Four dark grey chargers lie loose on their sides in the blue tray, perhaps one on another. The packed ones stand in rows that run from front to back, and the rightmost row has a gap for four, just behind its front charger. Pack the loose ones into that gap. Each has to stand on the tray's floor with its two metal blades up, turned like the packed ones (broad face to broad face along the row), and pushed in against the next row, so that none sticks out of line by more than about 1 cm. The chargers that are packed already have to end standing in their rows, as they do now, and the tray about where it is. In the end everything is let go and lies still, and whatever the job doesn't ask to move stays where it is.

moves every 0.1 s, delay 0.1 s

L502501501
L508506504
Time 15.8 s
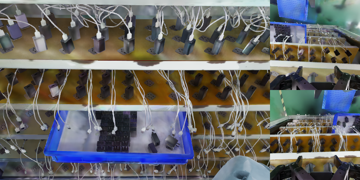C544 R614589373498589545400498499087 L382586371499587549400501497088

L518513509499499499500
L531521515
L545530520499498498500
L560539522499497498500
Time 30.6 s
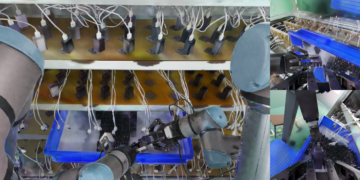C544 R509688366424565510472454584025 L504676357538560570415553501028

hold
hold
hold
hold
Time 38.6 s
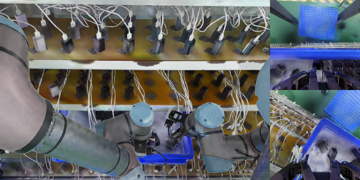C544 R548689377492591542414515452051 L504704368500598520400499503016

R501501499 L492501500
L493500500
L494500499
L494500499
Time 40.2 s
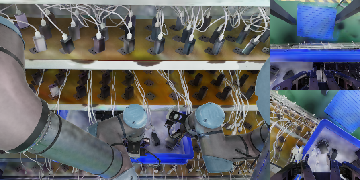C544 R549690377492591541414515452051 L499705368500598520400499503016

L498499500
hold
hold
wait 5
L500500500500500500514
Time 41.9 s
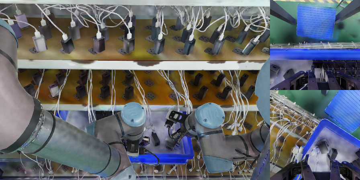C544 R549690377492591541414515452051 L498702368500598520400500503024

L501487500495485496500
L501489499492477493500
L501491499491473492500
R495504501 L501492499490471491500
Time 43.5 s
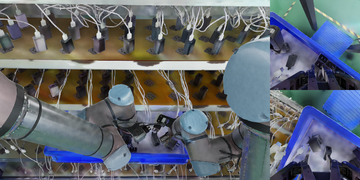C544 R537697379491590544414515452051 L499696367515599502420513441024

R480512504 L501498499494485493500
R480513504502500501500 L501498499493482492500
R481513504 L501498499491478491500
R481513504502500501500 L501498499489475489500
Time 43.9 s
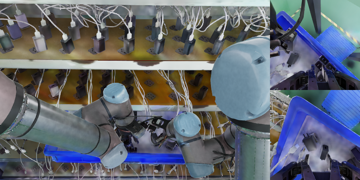C544 R532700380491589545414515452051 L499695367522598499430515430024

R481514504502500501500 L501498499488473488500
R483514505502500502500 L501498499487473487500
R484515505 L501498499487474487500
R488512505 L500499499490479490500
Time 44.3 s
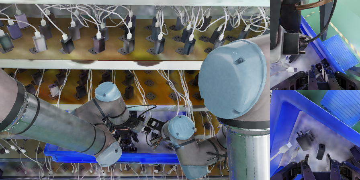C544 R527704381490588546414515452051 L500695367532595495449513415024

R490512505502500501500 L500499499490480490500
R493512506 L500500499491482491500
R494512506 L500500499491483491500
R496510505 L500500499492487493500
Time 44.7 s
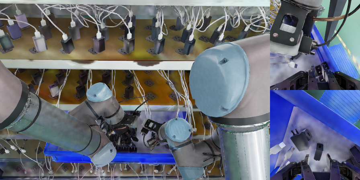C544 R525707382489587547414515452051 L500694367541591494465510407024

R497509505 L500500499493487494500
R498509505 L500500499493488494500
R498509505 L500500499493488494500
R499508505 L500500499493489494500
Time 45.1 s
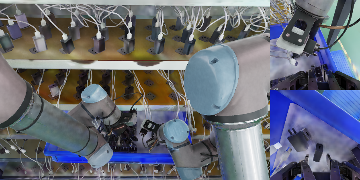C544 R525709383489587548414515452051 L500694366547588493475506403024

R499507504 L500501499494490495500
R499507504 L500501499493490495500
R499506504 L500501499493490495500
R500506504 L500501499493490495500
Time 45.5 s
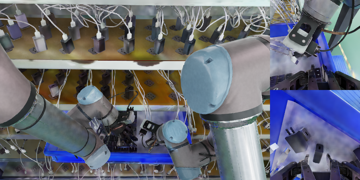C544 R524711384489587548414515452051 L500693366552585493484502401024

R500506503 L500500500494491495500
R500505503 L500500500494491496500
R500505503 L500500500495492496500
R500504503 L500501499494492496500
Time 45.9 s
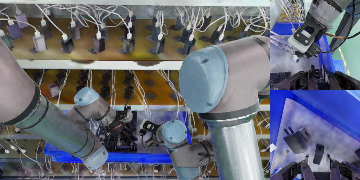C544 R524712385489587548414515452051 L500693366556583493491497400024

R500504503 L500501499494491495500
R500504502 L500501499493490495500
R499504502 L500501499493490495500
R499503502 L500500500493490495500
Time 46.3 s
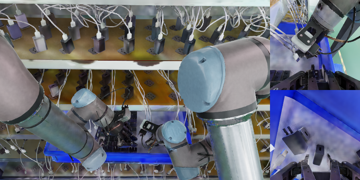C544 R524713386489587548414515452051 L501693366560580493499493400024

R499503502500500500460 L501500500490486493500
R500502501500500500460 L501499500487483490500
R500501501500500500460 L502499500484479489500
L502498499482477487500
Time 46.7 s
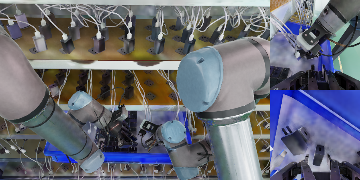C544 R524714386489587548414515452037 L501692366566575494510484402024

R500500500500500500462 L502498499480476487500
R500500500500500500475 L501498499480476487500
R500500500500500500475 L501499499484482490500
R500500500500500500475 L500500499489488494500
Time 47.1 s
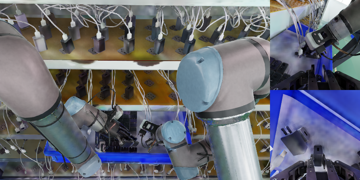C544 R524714386489587548414515452025 L502691366574567497526467409024

L500500499493493497500
L499501499496496499500
hold
hold
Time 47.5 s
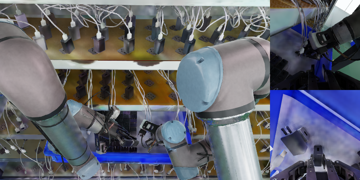C544 R524714386489587548414515452025 L502691366576565498530461413024

hold
hold
hold
hold
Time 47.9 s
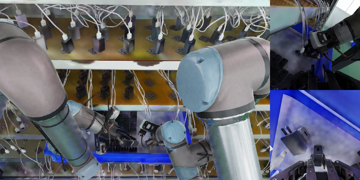C544 R524714386489587548414515452025 L501691366576565498531461413024

R500496499 L501499500496495497500
R501491498 L502498500491489494500
R500486496502494500490 L503497500485484491500
R500481494503489499490 L503496500482480490500
R500479493505481499490 L503495499480478489500
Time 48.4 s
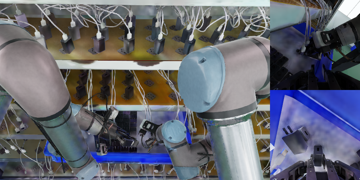C544 R524712385488587548415516450025 L502691366579561500537452420024

R499478493506476498490 L503495499478477489500
R499478493507472499490 L503494499478476490500
R498479492508469499490 L503494499477476490500
R498481492509468499490 L504494498477476491500
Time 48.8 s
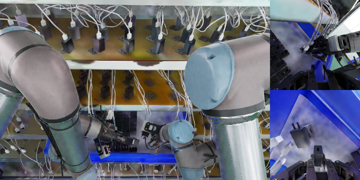C544 R524707384479585549427520435024 L502690366584554506546436439024

R497482492509467500490 L505493498477476491500
R497484492509467500490 L504495498483482493500
R497485492509467501490 L503496499488488495500
R497485492510468501490 L502497499493493497500
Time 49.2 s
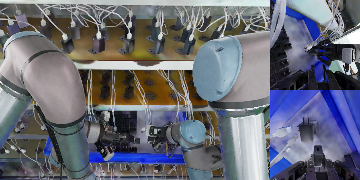C544 R523703382466582547447525419024 L503689366586550512551424459024

R497486493510468502490 L501498499497497499500
R496486493510468503490
R496487493511468504490
R496487493511468504490
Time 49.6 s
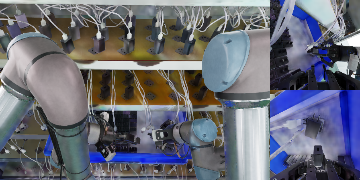C544 R522700380453577542470531410024 L503689366586550513551422463024

R496488493512468505490
R496488493512469505490
R496488493513469506490
R496488493513470507490
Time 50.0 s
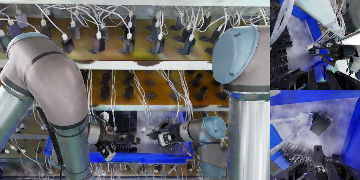C544 R521698379439572535493539408024 L503688366586550513551422463024

R496488493514470507490
R496488493515471508490
R497488493516471508490
R497488492516472508490
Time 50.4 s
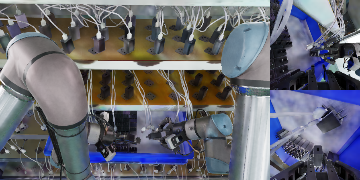C544 R520696377428564525513549414024 L504688366586550513551422463024

R497487492517472508490
R496487492517473508490
R496487491517474507490
R497489493514479506490
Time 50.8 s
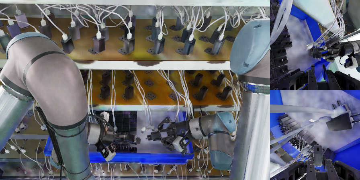C544 R519693374419557516529561427024 L504688365586550513551422463024

R496480486510486504490 L508490495
R494472478506491503490 L517479490
R495475480504496502490 L517479490
R496481484 L514482492
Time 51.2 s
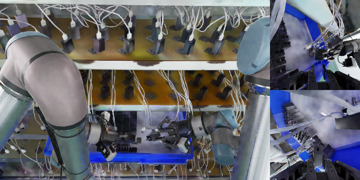C544 R518688371416553510535568436024 L506686364586550513551422463024

R497488490 L508489495
R498494495 L504494497
R499496497 L502497498
R499498498 L501499499
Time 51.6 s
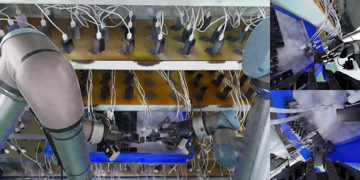C544 R518686369415552510535569436024 L508683363586550513551422463024

hold
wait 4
L503501500502499499500
L505502500504497499500
L507503499505496499500
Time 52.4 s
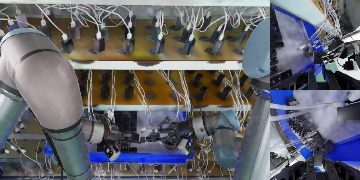C544 R517685368415552511535569437024 L508683363586549514551423462024

L507504499505496499500
L507505499505496500500
L507505499504497500500
L507505499503498500500
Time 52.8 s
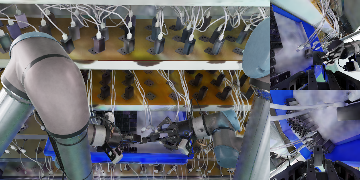C544 R517685368415552511535569437024 L510683363586548519552424461024

L506504499503498500500
L506504499502498500500
L506503500
L505503500502499500500
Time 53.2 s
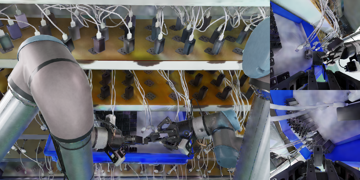C544 R517685368415552510535569436024 L512684363585548521552425460024

L504503500
L504503500
L504503500
L504503501
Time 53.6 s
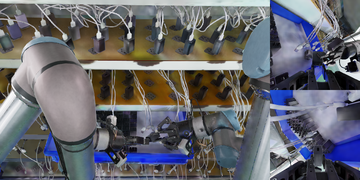C544 R517685368415552510535569436024 L512685363585548522552425459024

L504503501
L504503501
L504503501
L504503500
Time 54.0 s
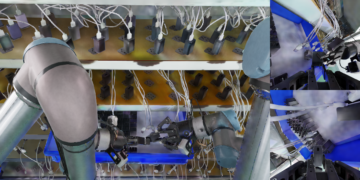C544 R517685368415552510535569436024 L513685363585547522552425459024

L504503500
L504503500
L503503500
L502502500500500500476
